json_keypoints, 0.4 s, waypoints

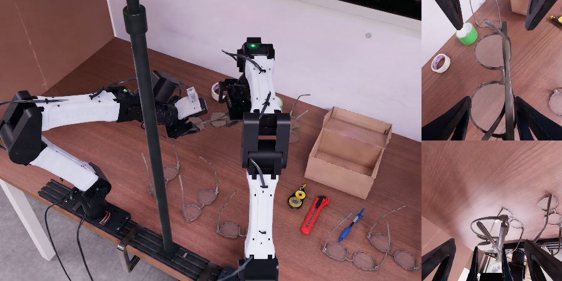R 353 31 227, -2 45 -89, -67 -67 -32, 76. L 298 103 199, 67 -35 -65, -66 -68 -32, 49. Camera -430 -374 1021, 60 35 -72, 50 -87 0
{"right": {"points": [355.9, -22.9, 333.9, 385.6, 62.9, 241.9, 320.8, -1.5, 211.3]}, "left": {"points": [217.2, 145.3, 276.6, 275.1, 79.4, 187.7, 321.0, 126.1, 209.8]}}

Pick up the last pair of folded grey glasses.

{"right": {"points": [355.4, -17.5, 328.0, 384.8, 66.8, 234.4, 320.6, 1.3, 204.8]}, "left": {"points": [212.2, 148.1, 270.8, 273.9, 87.3, 182.7, 312.3, 127.0, 201.6]}}
